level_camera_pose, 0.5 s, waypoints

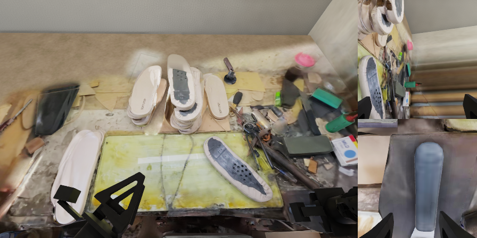R 412 547 19, 17 99 -3, -3 4 100, 45. L -76 355 62, 56 10 82, 18 -98 0, 89. Camera 585, 1 85 52, 100 -1 0
R603637255517599497497504600045 L481589265556510582518402500089

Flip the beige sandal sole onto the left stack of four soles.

R591624260516598508449501586063 L481589266556510582518402499090
